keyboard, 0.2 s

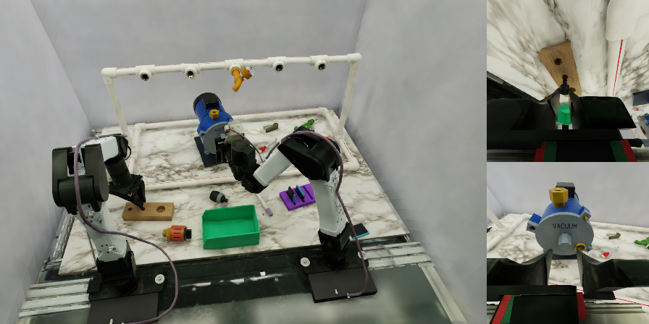R -64 724 840, -33 -1 94, 94 -2 33, 49. L -350 815 651, 0 100 1, 26 -1 96, 18. Camera 886, 0 70 72, 100 0 0

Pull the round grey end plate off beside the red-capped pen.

R> a3 r1 w9 L> x18
